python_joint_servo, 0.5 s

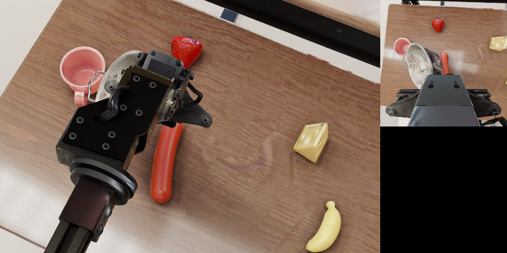R joints 2 -16 25 6 64 -3, 268 24 209, 31 10 -95, 7 -99 -8, 7. Camera 60 -95 771, 33 14 -93, 39 -92 0
arm.servo_j([0.027, -0.279, 0.431, 0.110, 1.125, -0.050])
arm.gripper.move(0.007)

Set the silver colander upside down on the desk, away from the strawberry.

arm.servo_j([0.791, -0.098, 0.499, -0.735, 1.375, 0.470])
arm.gripper.move(0.000)
